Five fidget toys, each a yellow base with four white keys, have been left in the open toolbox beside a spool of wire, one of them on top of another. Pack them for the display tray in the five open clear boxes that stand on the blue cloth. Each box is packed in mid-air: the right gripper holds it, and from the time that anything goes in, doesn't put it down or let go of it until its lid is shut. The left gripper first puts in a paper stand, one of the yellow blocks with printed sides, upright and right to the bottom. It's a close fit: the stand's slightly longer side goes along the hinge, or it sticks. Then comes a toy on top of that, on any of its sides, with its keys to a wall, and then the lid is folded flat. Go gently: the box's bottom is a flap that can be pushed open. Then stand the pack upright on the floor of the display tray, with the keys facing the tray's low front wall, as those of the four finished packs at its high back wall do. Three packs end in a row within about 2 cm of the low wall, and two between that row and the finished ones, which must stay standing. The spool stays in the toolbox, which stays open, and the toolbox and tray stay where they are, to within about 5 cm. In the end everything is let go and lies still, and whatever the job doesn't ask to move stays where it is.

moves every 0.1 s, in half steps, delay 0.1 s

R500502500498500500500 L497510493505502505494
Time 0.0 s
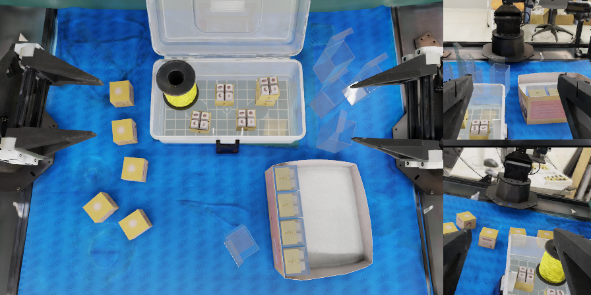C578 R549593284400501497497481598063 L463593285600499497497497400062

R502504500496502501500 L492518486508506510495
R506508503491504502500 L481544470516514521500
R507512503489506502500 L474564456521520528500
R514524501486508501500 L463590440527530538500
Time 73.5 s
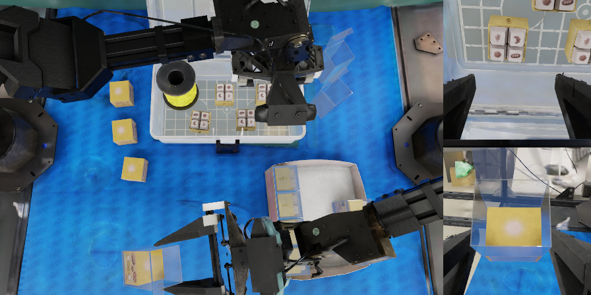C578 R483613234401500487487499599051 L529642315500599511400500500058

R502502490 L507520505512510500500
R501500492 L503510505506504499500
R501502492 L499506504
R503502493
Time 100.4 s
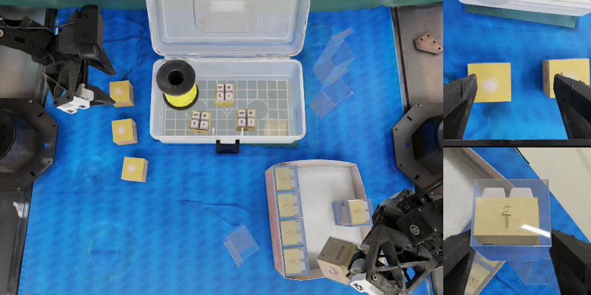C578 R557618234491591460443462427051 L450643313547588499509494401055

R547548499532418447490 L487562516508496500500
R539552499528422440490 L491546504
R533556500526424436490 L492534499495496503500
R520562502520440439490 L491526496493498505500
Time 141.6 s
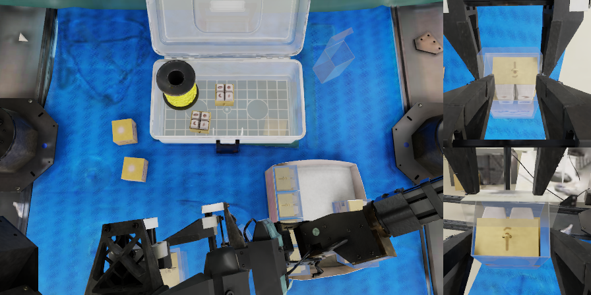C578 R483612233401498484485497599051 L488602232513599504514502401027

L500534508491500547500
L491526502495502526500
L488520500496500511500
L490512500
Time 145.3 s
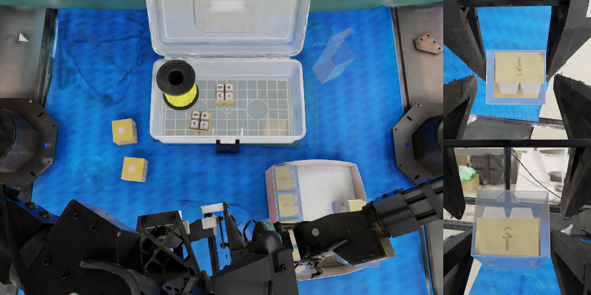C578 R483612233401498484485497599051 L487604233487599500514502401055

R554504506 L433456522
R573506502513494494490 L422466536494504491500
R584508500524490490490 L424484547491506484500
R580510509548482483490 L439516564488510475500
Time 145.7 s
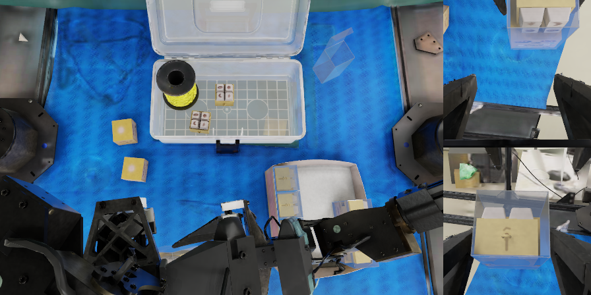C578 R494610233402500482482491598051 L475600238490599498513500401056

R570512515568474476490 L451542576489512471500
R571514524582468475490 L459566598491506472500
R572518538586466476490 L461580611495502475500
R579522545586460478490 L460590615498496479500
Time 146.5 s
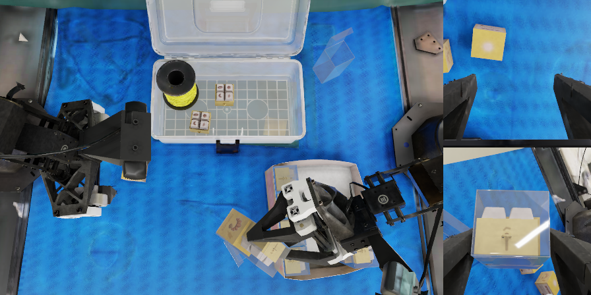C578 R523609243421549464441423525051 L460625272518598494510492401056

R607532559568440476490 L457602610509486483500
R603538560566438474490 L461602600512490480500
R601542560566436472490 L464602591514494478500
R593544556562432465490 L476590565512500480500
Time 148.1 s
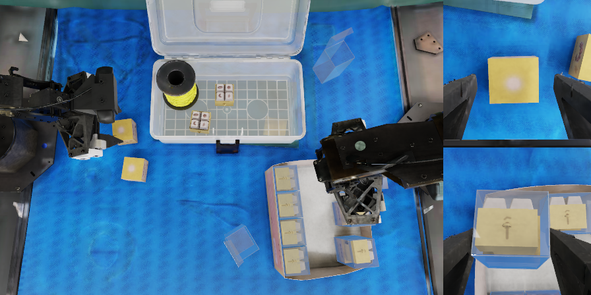C578 R566633268557582503508498400051 L452651295541591505512500401056

R510560502505496464490 L491514502
R508542501503498474490 L491514502
R510528502502500480490 L495510503
R510516502501500486490 L498506502
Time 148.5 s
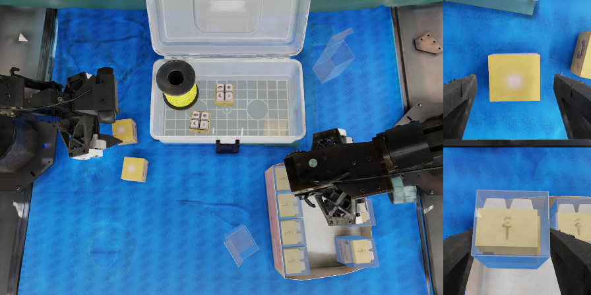C578 R566640268565575506510499401051 L451652295539592505512500401056

R510512502500500488490 L498504500
R510510502502500490490
R510510502502500490490
R510508502502500488490
R510508502502500488490
R510510502502500490490
R510510502502500490490
R510508502500500490490
R510510502502500488490
R510508502502500490490
R512510502502500488490
R510508502502500490490
R510508502502500490490
R510508502502500490490
R510508502502500490490
R510508502502500490490
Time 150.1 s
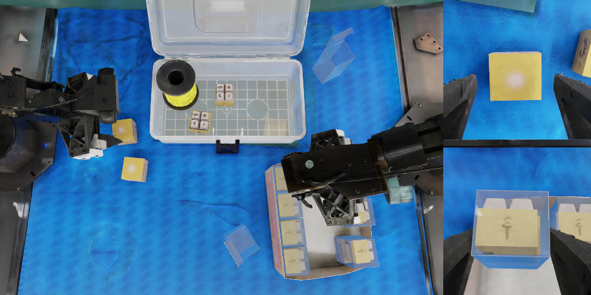C578 R566640268566575506510499401051 L451653295539592505513500401056

R510508502502500490490
R508506501501500494490
R506504501
R504502501
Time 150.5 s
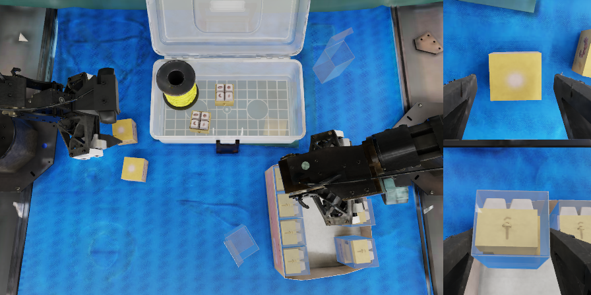C578 R567641268568573506510499401051 L451653295539592505513500401056

R504502501
R504502501
R504502501
R504502501
R504502501
R504502501
R504502501
R504506501501502496490
R504508501
R504518503501502492490
R504528503502500488490
R505538507502500488490
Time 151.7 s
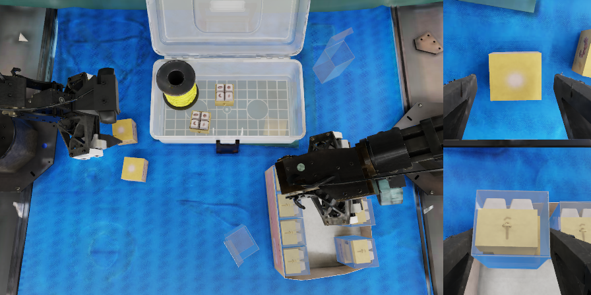C578 R567644268572569507510499401051 L451653295539592505513500401056

R508542512502500488490
R506542511500502492490
R506538511499502494490
R502532511
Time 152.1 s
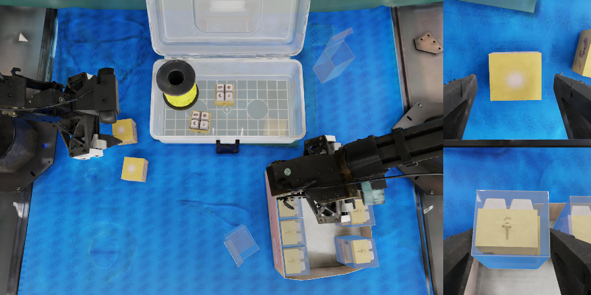C578 R568650269575565508511500401051 L451653295539592505513500401056

R500526508
R501518506
R501512504
R501510504500502500514
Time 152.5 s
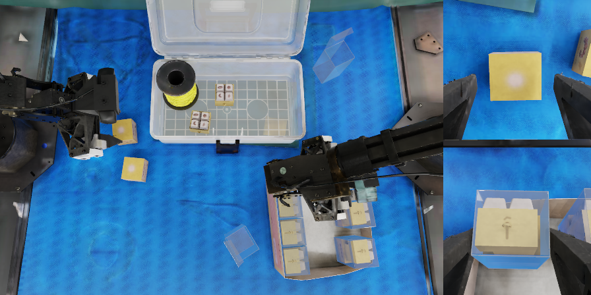C578 R568653269576564507511499401051 L451653295539592505513500401056

R501508504500502500505
R501506504
hold
hold
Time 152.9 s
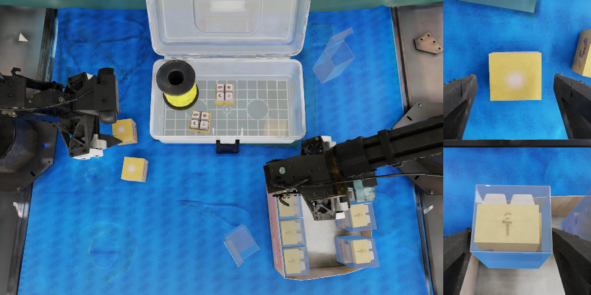C578 R569654269576565507510499401056 L451653295539592505513500401056

hold
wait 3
R498492500
R496484499499500504500
R492462499500500508500
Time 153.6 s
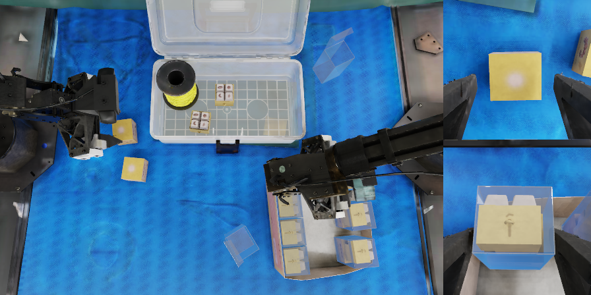C578 R569654270576564507510499400056 L451653295539592505513500401056

R490442498499500514500
R489432496506508523500
R489430494513518529500
R482444488527540542507
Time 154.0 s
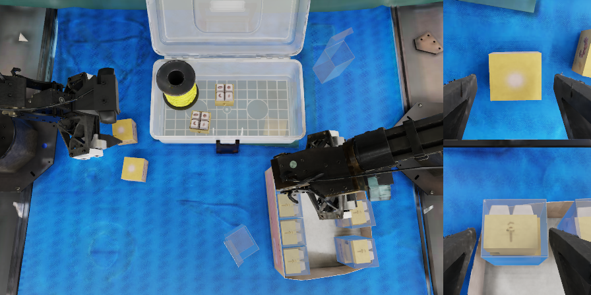C578 R567644270569572506505503400056 L451653295539592505513500401056

R474458485535558551507
R458468474536570558505
R444470463532576559500
R432472452524580555500
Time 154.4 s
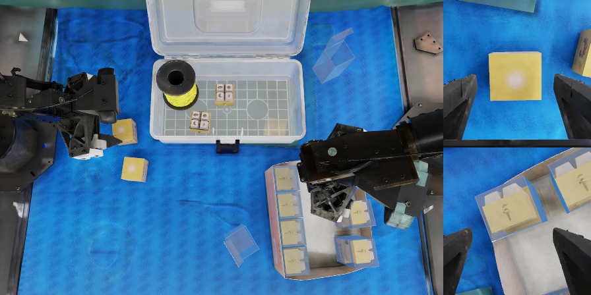C578 R562639268549587501465521409062 L451653295539592505513500401056

R421470446518582554500
R408468438510584553500
R400464434503586549500
R397464432496588544500
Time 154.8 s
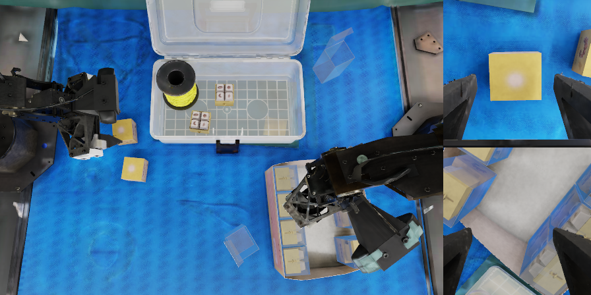C578 R548636259516599495414512451062 L451653295539592505513500401056

R393464431490588541500
R395470431483590535500
R399476430480590531500
R406480435473590525500
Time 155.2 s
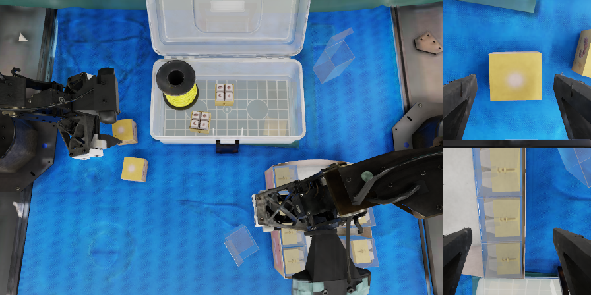C578 R531632250490599488401491508062 L451653295539592505513500401056

R412480439469590523500
R425484447466590518500
R436488453463590513500
R453496460465576512500
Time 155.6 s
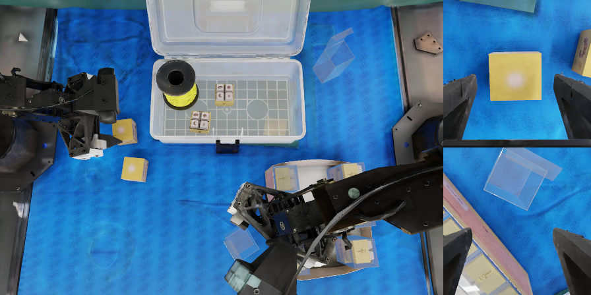C578 R519632243473594482424490564062 L451653295539592505513500401056

R465506469470564509500
R480516478478540506500
R487520481487520504500
R491512484493508505500
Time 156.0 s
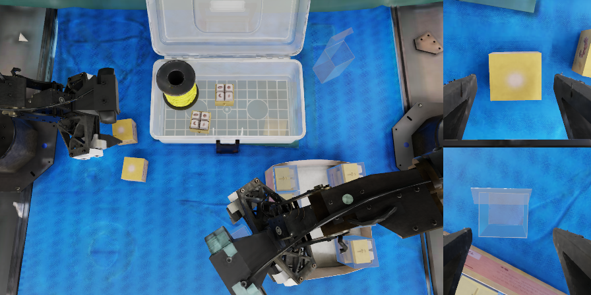C578 R516635241465591479447499585062 L451653295539592505513500401056

R493504484495502505500
R493496484
R494494487
R494492487
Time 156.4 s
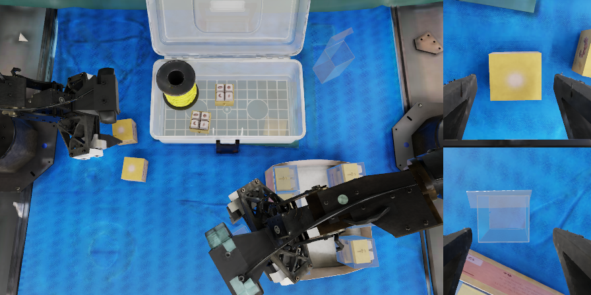C578 R515637241464591479448499585062 L451653295539592505513500401056

R492490486
R492490486
R492490486
R492490486
R492490486
R492490486
R494490489
R494492491
R495492495
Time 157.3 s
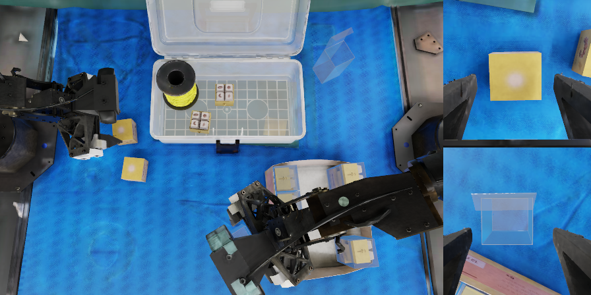C578 R515637240463590478448500585062 L451653295539592505513500401056

R494494497
R494494497
R494494497
R494492497
R494494497
R496494497
R496494497
R496494497
R496496497
R498498498
R498496498
R498496498
R498496498
R501500496
R501506496
R503524494500502498500
R505542495
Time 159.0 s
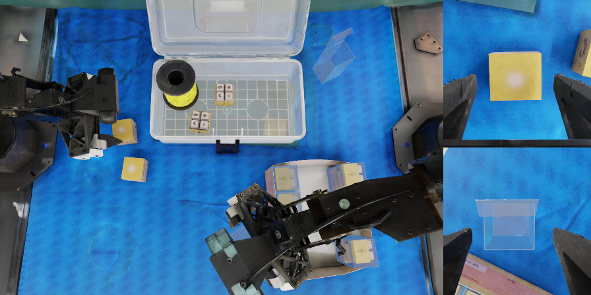C578 R515636239462590477447499585062 L451653295539592505513500401056

R507558497
R508568500
R507564503
R507558503
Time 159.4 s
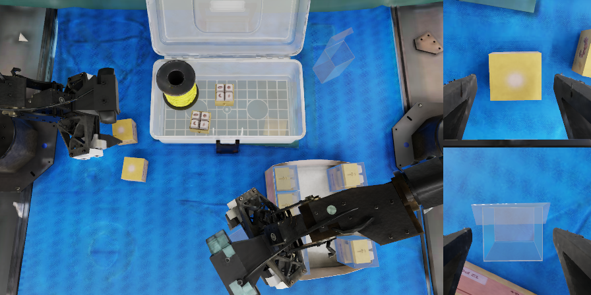C578 R515646238462590478449500586062 L451653295539592505513500401056

R507546503
R507536503
R507524503
R507514503
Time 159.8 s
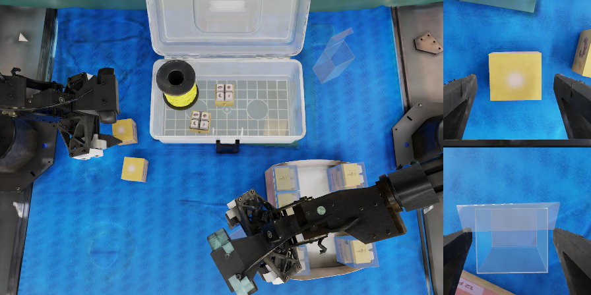C578 R515652238462590478449500586062 L451653295539592505513500401056

R507510503502498498492
R507508503502498498492
R509508504502498498484
R509508504502498498484
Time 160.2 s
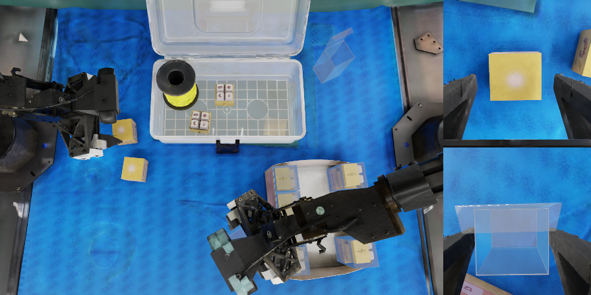C578 R515652238462590478449500586051 L451653295539592505513500401056

R507508503502498498484
R507508505502498498492
R507508503502498498492
R507508503502498498492
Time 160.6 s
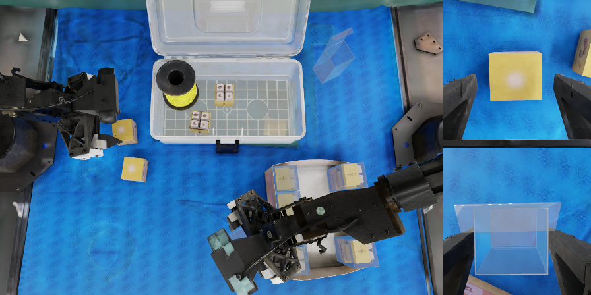C578 R515652237462590478448500586051 L451653295539592505513500401056

R507506503
R506496503
R502484500500498500490
R489470504500508502490
R476460510499516504490
R454464520499534504490
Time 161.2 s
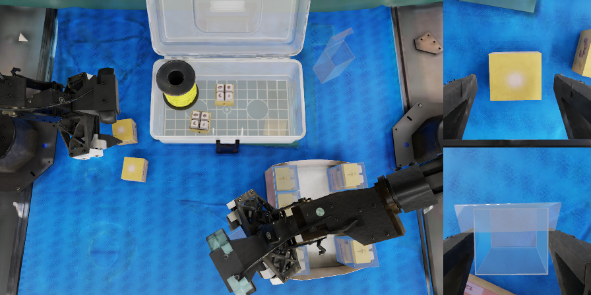C578 R513650238462590480452500588051 L451653295539592505513500401056

R437474531499548504490
R423490542502560502490
R415502549504566499490
R417506553504566499490
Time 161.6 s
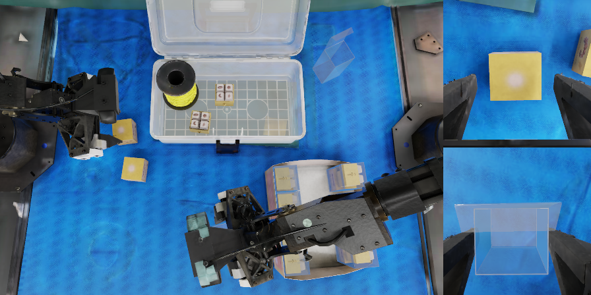C578 R502648242456590493486501599051 L451653295539592505513500401056

R419506554504562499490
R441512544504544499490
R459514535504528501490
R477512522502514500490
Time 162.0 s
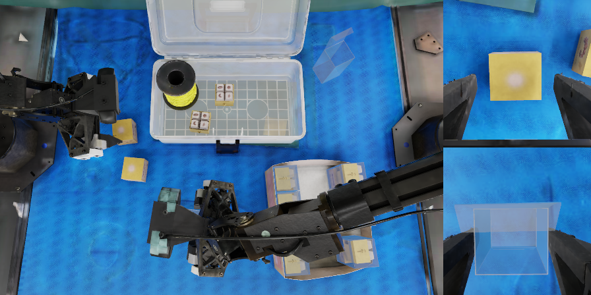C578 R491651248457590506515500599051 L451653295539592505513500401056

R489508516502506502490
R493500513502504502514
R495498513502504502513
R497498514502502500510
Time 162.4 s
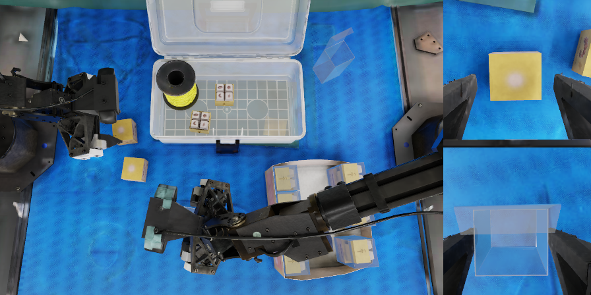C578 R490652248457590507517500599057 L451653295539592505513500401056

R498496512
R498496512
R498496512
R498494512
R498494512
R498496512501502504500
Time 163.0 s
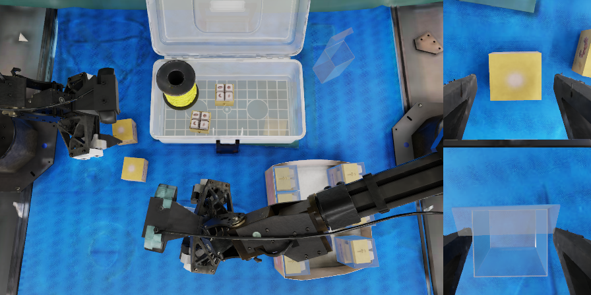C578 R490652248457590508517500598062 L451653295539592505513500401056

R500498510503502515500
R503498505505500525500
R504490499505498536500
R506482489506496542500
